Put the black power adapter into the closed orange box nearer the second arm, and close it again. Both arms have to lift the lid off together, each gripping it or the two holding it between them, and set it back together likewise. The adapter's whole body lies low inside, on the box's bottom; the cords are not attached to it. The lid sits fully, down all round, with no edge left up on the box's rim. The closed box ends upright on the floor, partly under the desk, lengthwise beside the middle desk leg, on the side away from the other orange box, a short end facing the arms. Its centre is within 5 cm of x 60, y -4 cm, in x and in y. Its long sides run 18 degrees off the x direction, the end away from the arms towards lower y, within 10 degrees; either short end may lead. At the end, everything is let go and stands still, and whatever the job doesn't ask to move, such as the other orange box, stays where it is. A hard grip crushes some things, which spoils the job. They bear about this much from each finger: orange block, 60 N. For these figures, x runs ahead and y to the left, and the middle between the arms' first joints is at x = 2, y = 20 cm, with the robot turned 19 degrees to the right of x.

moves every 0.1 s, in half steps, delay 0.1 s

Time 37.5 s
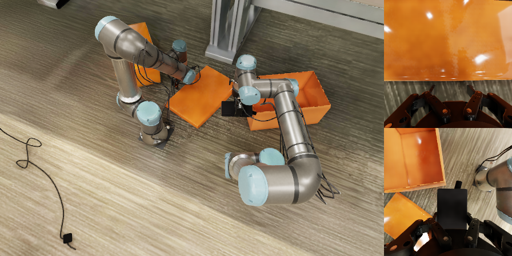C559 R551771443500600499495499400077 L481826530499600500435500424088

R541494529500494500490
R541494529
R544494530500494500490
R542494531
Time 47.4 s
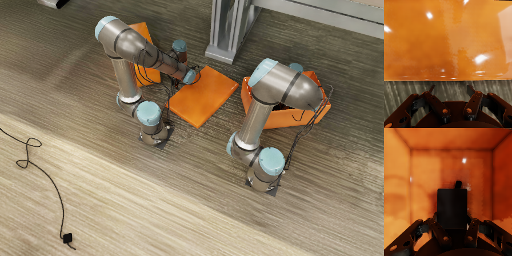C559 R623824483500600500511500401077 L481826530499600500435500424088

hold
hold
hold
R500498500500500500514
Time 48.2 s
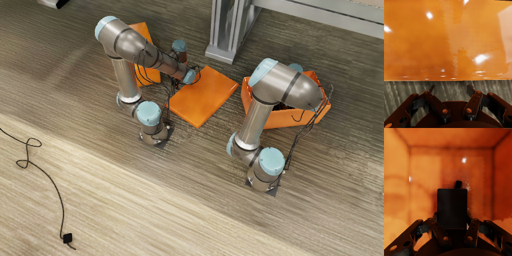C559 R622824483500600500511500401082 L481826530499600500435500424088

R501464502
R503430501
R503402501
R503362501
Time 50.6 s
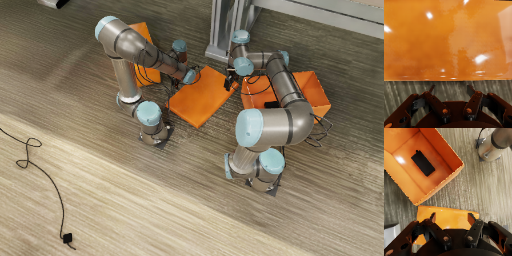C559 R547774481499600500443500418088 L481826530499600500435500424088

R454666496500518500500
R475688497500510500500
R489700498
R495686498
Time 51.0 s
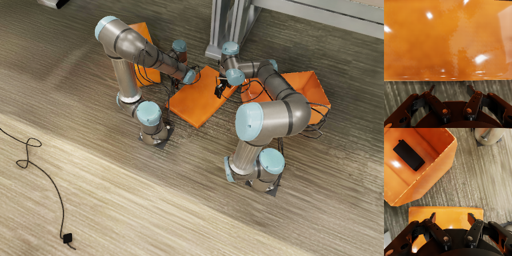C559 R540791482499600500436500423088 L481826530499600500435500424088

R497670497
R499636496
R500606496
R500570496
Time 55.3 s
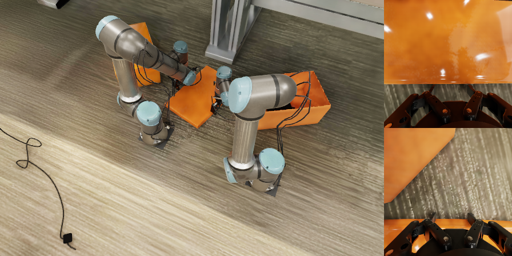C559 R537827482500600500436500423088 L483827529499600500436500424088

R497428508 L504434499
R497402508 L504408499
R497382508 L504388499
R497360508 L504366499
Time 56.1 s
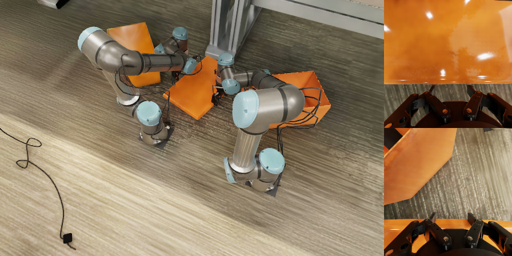C559 R537804483500600499436499423088 L483803529499600500436500423088

R510338503 L517344494
R529358497502502499500 L537366490
R545378494 L556386489499502498500
R571408484502508499500 L589416487499508496500
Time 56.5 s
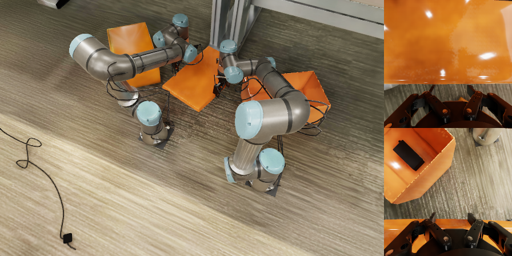C559 R539786482500600499436499424088 L484785529499600501436500423088

R591432474502514499500 L617440487499512496500
R609454465502520499500 L648464488499520496500
R620470456502524499500 L669482489497524497500
R624482450501530497500 L684492489497530497500
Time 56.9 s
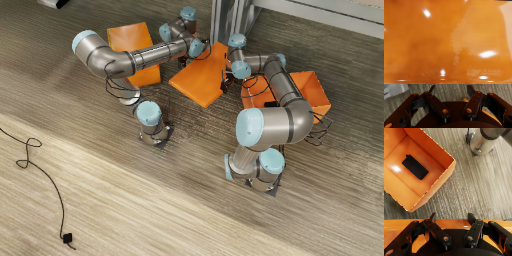C559 R549777479501600499432500427088 L496776528500600501432500426088

R627488447501532497500 L694498492496534495500
R626492447501536497500 L700502492496536495500
R623492446501538497500 L705504492498540494500
R621492447501540497500 L709504492498542494500
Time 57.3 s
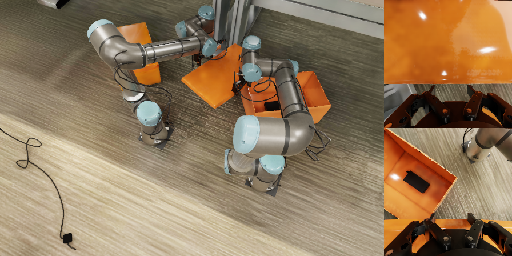C559 R564775473502600498423501436088 L518776528501600500423501436088

R619492448501542497500 L711506492496542495500
R617492448500542496500 L713506491496544495500
R616494451500544496500 L714506488496544495500
R615494454499542496500 L715506486496544495500
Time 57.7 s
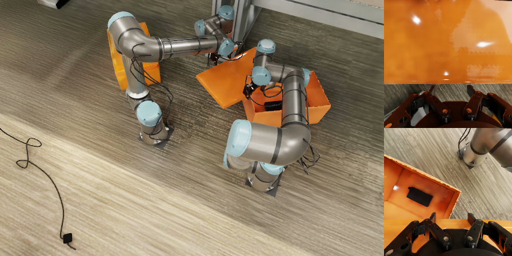C559 R579775466503600497413501450088 L543776528502600499414502450088

R616494456499542496500 L716506483496544495500
R616492457499542498500 L718506481494542496500
R617492459499540498500 L716506477494540496500
R620492462499538498500 L713506474495538498500
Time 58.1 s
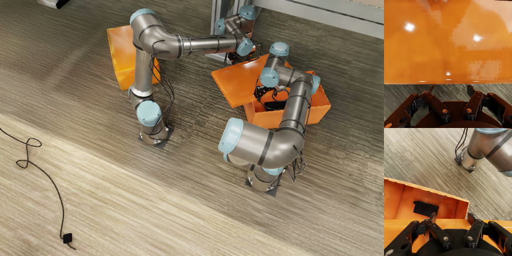C559 R593774460504600495406502466088 L568777527504600498406503465088

R621494464499536498500 L710506471495536498500
R616496466501530497500 L693508467497532497500
R610500468501526497500 L677510464497528497500
R595506468501520497500 L648514460497522497500
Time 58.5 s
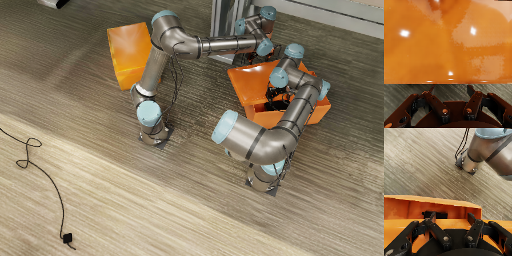C559 R607774455504600494402503480088 L593778525504600496402503479088

R582510468501516497500 L623518457497518499500
R562512472502512499500 L591518459497512499500
R548512475502508499500 L567518462497508499500
R530508484 L544514468498506501500
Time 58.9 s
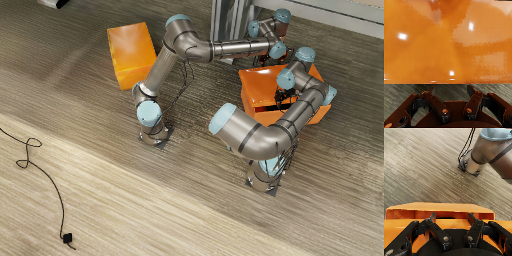C559 R617775451505600493401504487088 L608779522505600495401504487088

R519504493 L527510477
R512502498 L516506481
R507500502 L509504486
R504498505 L506502487
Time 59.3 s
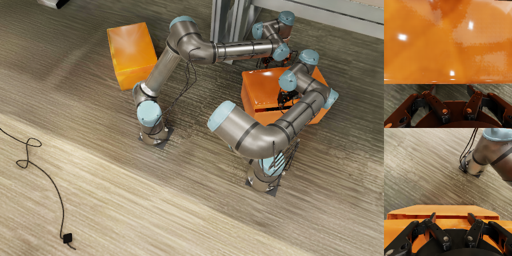C559 R620776449504600493401503489088 L612781520505600495401504488088

R504496505 L504502488
R502496506 L505500490
R502496506 L505500490
R506510504 L505514490
R509526501 L506528489
R509536501 L506538489
R508542499 L506546487
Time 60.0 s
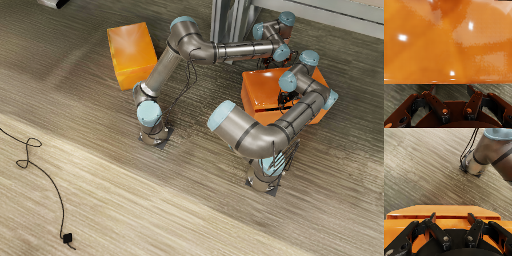C559 R620778449504600493401504489088 L613782520505600495401504488088

R510534498 L509538486
R513524495 L512530482
R518514491 L517518478
R522506490 L521512477
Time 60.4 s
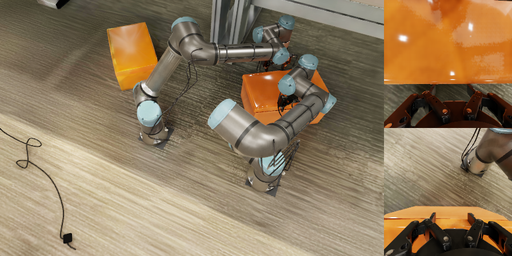C559 R621782448504600493401504489088 L613786519504600495401504489088

R520508490504498500500 L517510478
R517510494 L514508482500500500500
R510522498508500503500 L508512488503500503500
R505532502510500505500 L503514492507500506500
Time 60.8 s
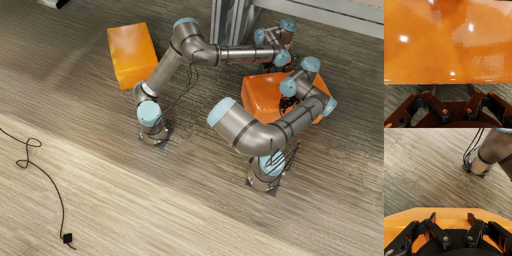C559 R623783446504600493401503488088 L615787517504600495401504488088

R501538504513500506500 L500516496509500507500
R500542504514500508500 L499518498510500509500
R500534504511500506500 L499516498507500508500
R500526504508500503500 L499516498504500505500
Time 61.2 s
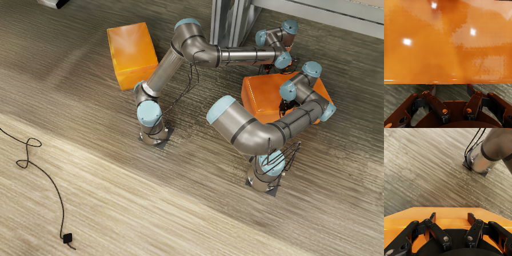C559 R623788446502600497401501488088 L615789517502600499401502488088

R501516502 L501512497
R501508502 L501508497
R501504502 L501506497
L500504496
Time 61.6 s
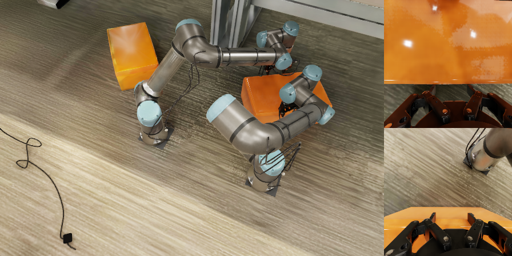C559 R623790446500600499401500488088 L615790518500600500401500488088

L500504496
L500504496
L500504496
L500504496
L501504497
R502500499 L500504500
R505500509503496501500 L495504508500496500500
R512500519503492501500 L491504516500492500500
R521498539502484499500 L480504531500484500500
R529498558500478500500 L470502546501478502500
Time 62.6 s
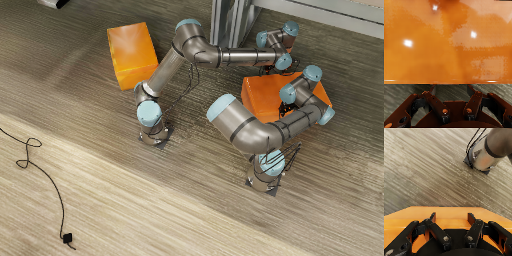C559 R624791447500600500401500487088 L615790518500600500401500487088

R536496583500468500500 L456500564500468500500
R541496602500460500500 L443498575500462500500
R541496623502452499500 L428498586500452500500
R541498641502446499500 L416498594500448500500
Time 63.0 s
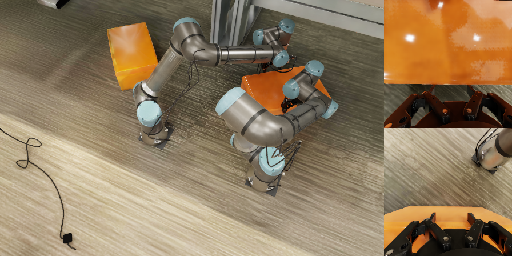C559 R628791455500600500403500476088 L610791525500600500403500475088

R535498654502442499500 L404498595500442500500
R528498663502440499500 L395498594500440500500
R519500666502440499500 L386496589500440500500
R509500668500438500500 L382498582500440500500
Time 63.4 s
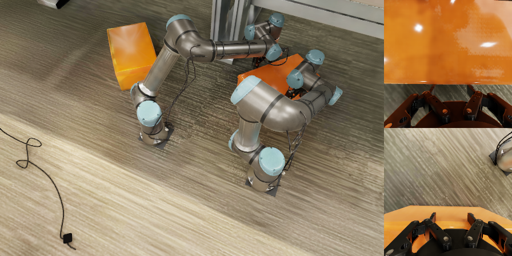C559 R632791472500600500411500454088 L599791536500600500411500454087

R496500669501438502500 L376496573500440500500
R487500668501438502500 L371498567500438500500
R476500666501438502500 L368498557500438500500
R467500665501440502500 L365498550500438500500
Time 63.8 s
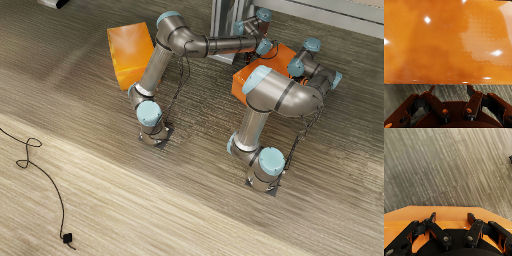C559 R633791492500600500426500433087 L585791545499600500426500433087

R458500653502442499500 L369498539502442499500
R454500642502446499500 L377498530502446499500
R452498621502452499500 L391498523502454499500
R454498603500458500500 L406498517499460498500
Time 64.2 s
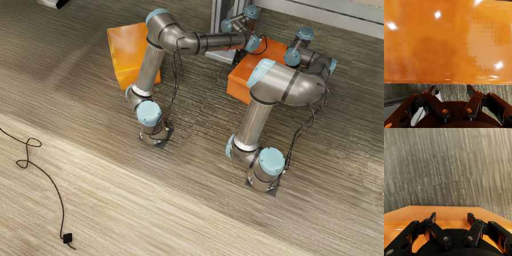C559 R629791510500600500444500417087 L569791550499600500444500417087

R461498582500468500500 L427498511499468498500
R468498562500476500500 L443498507499476498500
R477500541501484502500 L463498504500484500500
R486500525501490502500 L477498500500490500500
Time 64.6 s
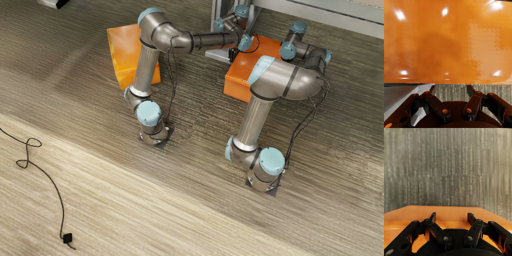C559 R624791521500600500456500410087 L559791552500600500456500410087

R491498514501494502500 L487498501
R495498508 L494498500
R496498506 L496498501
R498498505
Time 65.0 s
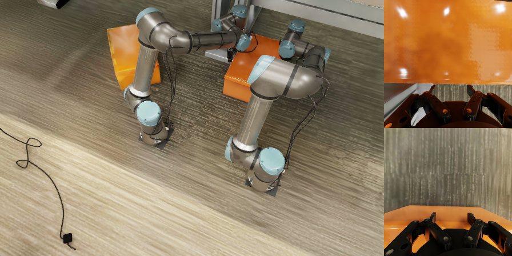C559 R623791523500600500459500409087 L557791552499600500459500409087

R497498503
R497498503
R497498503
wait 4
R506496500 L493498503
R516494496 L483496506
R516474496 L483476506
R516454496 L485456506
R508426493 L489428498
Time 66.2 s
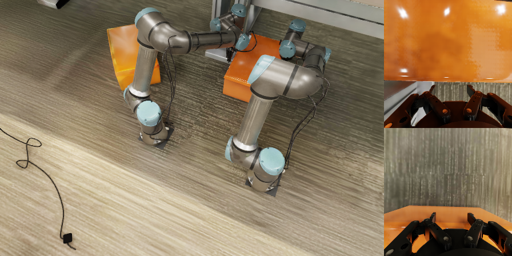C559 R624790522499600500459500409087 L556790553500600500460500409087

R502402489 L493406492
R491392471 L485394472
R482386453 L478390453
R474394439 L473398435
